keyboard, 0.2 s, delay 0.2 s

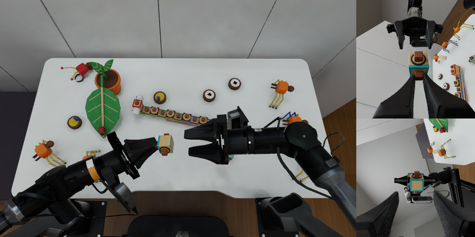R 38 506 148, -98 21 2, 19 92 -34, 61. L -57 530 149, 89 0 45, 18 92 -35, 13. Camera 854, 1 93 38, 100 -1 0

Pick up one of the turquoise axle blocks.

R> a10 f2 w2 k1 L> s1 x13
